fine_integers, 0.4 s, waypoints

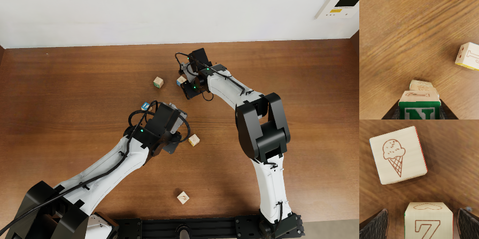R 514 -37 18, 35 21 -91, 50 -87 -1, 59. L 294 50 85, 35 -23 -91, -56 -83 0, 30. Camera 69 30 787, 37 -2 -93, -3 -100 1
51386,-3716,1805,-28644,-7587,-6120,5945,29449,5001,8495,28241,-8621,6262,3011

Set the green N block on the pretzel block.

51387,-3662,1736,-28644,-7599,-6095,1982,29402,5036,8434,28251,-8627,6238,6008
